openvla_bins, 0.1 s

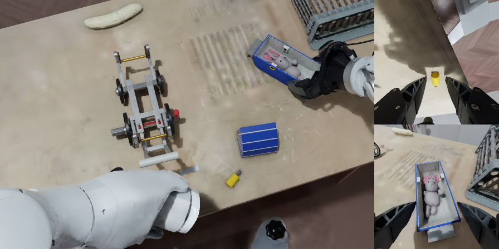R 277 -120 1084, -45 -15 88, 72 -65 26, 88. L -143 184 980, -41 24 88, -23 91 -35, 40. Camera 1003, 0 -36 -93

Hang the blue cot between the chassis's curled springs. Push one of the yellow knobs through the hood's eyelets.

127 128 129 128 128 127 172 128 128 128 128 128 128 9
